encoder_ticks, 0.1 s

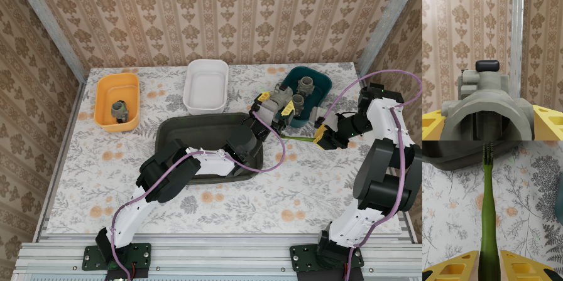R joints -21 100 78 -72 -36 -90, 318 -303 140, 13 58 -81, 95 -30 -6, 16. L joints -58 137 87 70 -17 5, 405 -186 228, 76 -56 32, -60 -80 3, 59. Camera -154 -19 956, 50 4 -86, 1 -100 -5
1805,3184,2940,1229,1634,1025,16,1389,3602,3036,2842,1851,2102,59

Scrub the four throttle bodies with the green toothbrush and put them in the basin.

1808,3236,3021,1231,1471,1005,0,1387,3592,3062,2910,1866,2110,18
